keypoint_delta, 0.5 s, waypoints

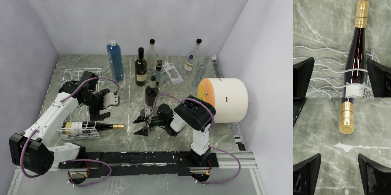R -31 898 356, -98 17 -12, -12 3 99, 60. L -191 775 396, 46 88 14, 11 10 -99, 86. Camera 931, 3 85 52, 100 -4 0

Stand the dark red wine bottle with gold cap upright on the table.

R487499503494496507501490517 L501504503497499502498503493
